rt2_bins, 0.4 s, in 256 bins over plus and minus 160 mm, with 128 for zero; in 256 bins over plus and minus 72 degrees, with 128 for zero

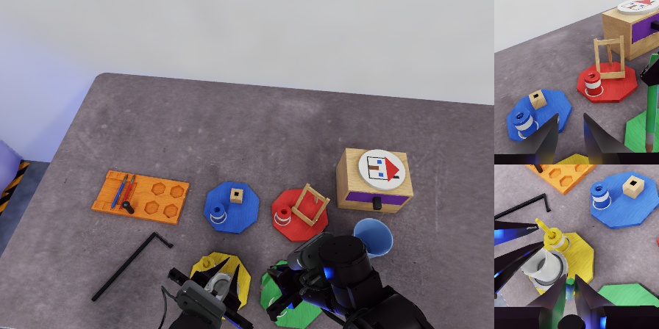R 284 -33 176, 29 68 -68, 68 -65 -35, 8. L 288 50 160, 88 -34 -33, -42 -89 -20, 21. Camera 152 -4 782, 51 7 -86, 12 -99 -1

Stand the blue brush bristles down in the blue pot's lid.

0 100 114 110 110 106 129 255 157 203 134 145 144 139 194
